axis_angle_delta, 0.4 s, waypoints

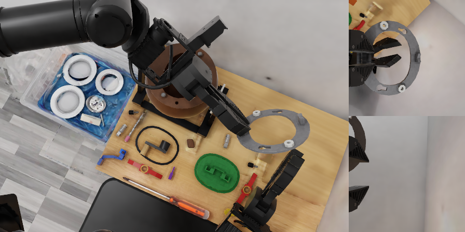R 383 -225 200, 86 -11 50, 47 -17 -86, 44. L 380 -78 269, -23 -88 -42, -64 -19 75, 20. Camera 211 -4 884, 21 9 -97, 42 -91 0

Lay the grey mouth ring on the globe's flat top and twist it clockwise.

right gripper: 4.4
left position: 2.5 6.0 0.7; rotation: 0.38 -0.87 -0.31 27.0; gripper: 0.0
